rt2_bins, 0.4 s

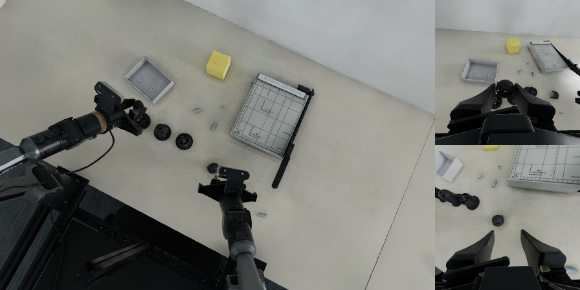R 223 -134 74, 42 32 -85, 28 -94 -21, 49. L 296 175 158, 69 -26 -68, -23 -96 14, 35. Camera 130 -156 1101, 17 8 -98, 43 -90 0

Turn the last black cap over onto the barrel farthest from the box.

0 125 137 123 115 100 170 126 106 140 100 148 173 136 197
